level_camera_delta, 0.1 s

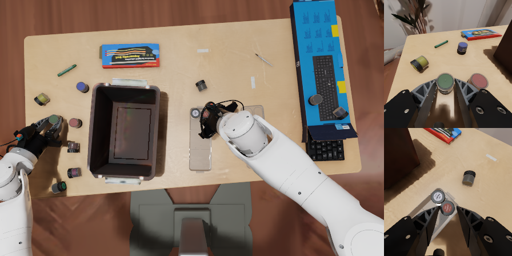R 65 820 115, -32 89 34, 72 0 69, 37. L -465 842 100, 18 62 77, 97 0 -22, 33. Camera 875, 1 100 9, 100 -1 0

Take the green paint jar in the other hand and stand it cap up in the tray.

R489468496498500510501 L506470498501499490467
